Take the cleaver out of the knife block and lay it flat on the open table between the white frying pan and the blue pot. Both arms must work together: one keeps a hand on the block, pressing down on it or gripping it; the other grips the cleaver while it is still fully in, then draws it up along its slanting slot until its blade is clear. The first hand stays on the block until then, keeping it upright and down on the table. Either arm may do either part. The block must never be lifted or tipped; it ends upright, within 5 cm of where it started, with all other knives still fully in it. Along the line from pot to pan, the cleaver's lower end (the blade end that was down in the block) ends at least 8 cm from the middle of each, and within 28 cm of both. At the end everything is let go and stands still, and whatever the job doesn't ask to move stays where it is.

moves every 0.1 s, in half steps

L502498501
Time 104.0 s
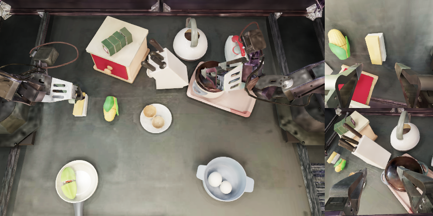C566 R537656349441555559580532550063 L435680338528589537404524516062

L506494502497494503500
L512486503494490509500
L524474504488484513500
L532464502482480514500
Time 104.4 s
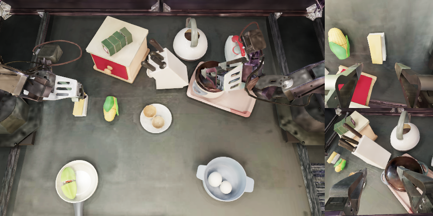C566 R537656349441555559580532550063 L437678338520592534402517510062

L544458499473476516500
L554452498467476514500
L566446499460478512500
L581436500452482508500
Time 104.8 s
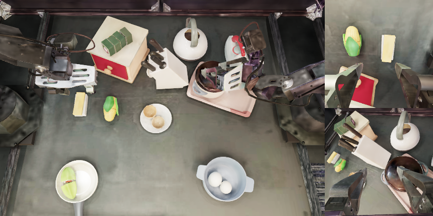C566 R537656349441555559580532550063 L446671338506599515400507496062

L592428505448486501500
L604418513445490490500
L609410524443496481500
L612400538445500471500
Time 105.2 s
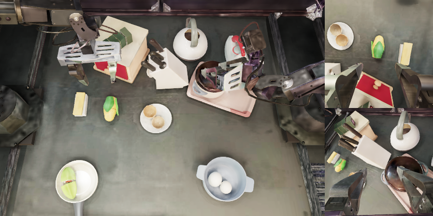C566 R537656349441555559580532550063 L463659340509598482401508490062

L609392551450504462500
L599388563456508455500
L587388570463510451500
L572390573470510449500
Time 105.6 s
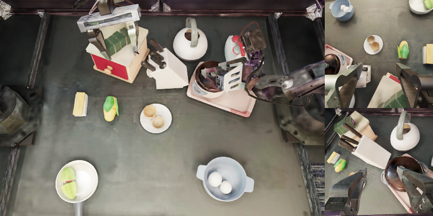C566 R537656349441555559580532550063 L479644352529585456405528491062

L557396569478510451500
L540406562487508455500
L527422548491506463500
L517442529496504474500
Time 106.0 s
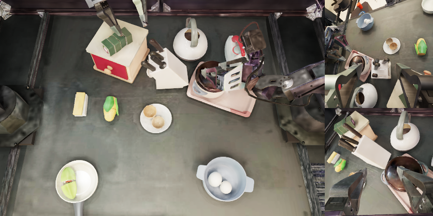C566 R537656349441555559580532550063 L486633362544572446412547491062

L509458513500502484500
L506468502501502488500
L504472499503502490500
L504472501502500492500
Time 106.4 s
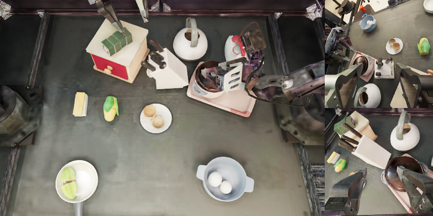C566 R537656349441555559580532550063 L487632363546570445414550491062

L502472501504500493500
L502472501502500492500
L500476500503500495500
L500480500
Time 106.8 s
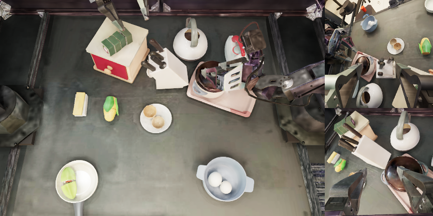C566 R537656349441555559580532550063 L487630363547569445414551492062

L498484499
L499492498
hold
hold
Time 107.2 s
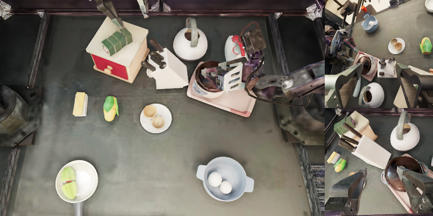C566 R537656349441555559580532550063 L487628363548569446415552492062

hold
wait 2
R491492504501502498460 L504506501500500500474
R483484510503502497460 L508510502500500500474
R476480512503504495460 L509516504500500500485
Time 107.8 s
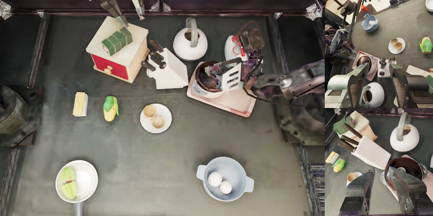C566 R536655350442556560581530551023 L487628364548570447415552492038

R472476513503504495470 L511520505
R468476512503504495483 L513526507
R465478514502504494500 L514528508
R465480514502504494500 L515528506
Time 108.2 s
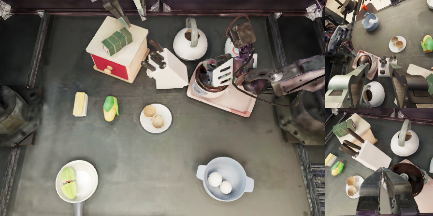C566 R532653352446557562583524550000 L488630365548570447415553492037

R465480514502504494500 L515528506
R465484514502504494500 L515526504
R463484513502504494500 L514528504
R463482513502504494500 L514528504
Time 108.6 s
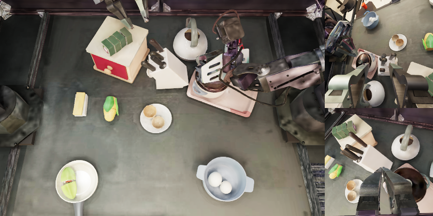C566 R527651354450559564585518550000 L490633366549570447415553492037

R462482513502502494500 L514528502
R463486513500502494500 L514530502
R462488513500502494500 L513532499
R462488513500502492500 L511532497
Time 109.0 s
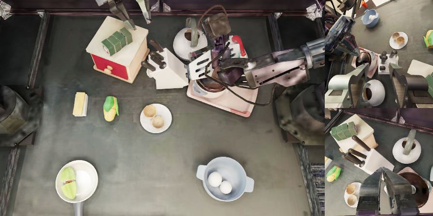C566 R521650356455561565586511550000 L491635367549570448416553492037

R462486511502502494500 L511532497
R473486507 L507528496
R475488508499500498500 L508530494
R471488507499498498500 L506530493
